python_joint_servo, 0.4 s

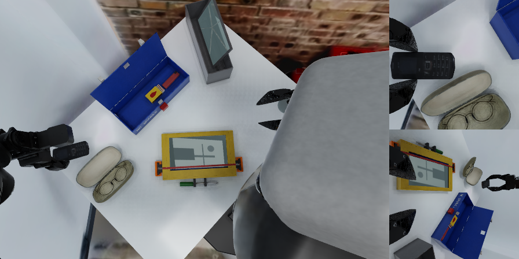R joints 98 -41 -30 -157 -17 1 13, 169 -155 193, 57 60 -55, 73 -69 1, 51. L joints 79 140 42 -62 21 -16 -55, 528 330 89, -3 -6 -100, -86 51 0, 48. Camera 183 100 854, 13 -14 -98, -72 -69 0
right.servo_j([1.714, -0.722, -0.525, -2.748, -0.296, 0.017, 0.221])
right.gripper.move(0.051)
left.servo_j([1.374, 2.449, 0.732, -1.089, 0.366, -0.285, -0.952])
left.gripper.move(0.048)

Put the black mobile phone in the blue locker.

right.gripper.move(0.052)
left.servo_j([1.248, 2.409, 0.701, -1.359, 0.425, -0.101, -0.956])
left.gripper.move(0.005)
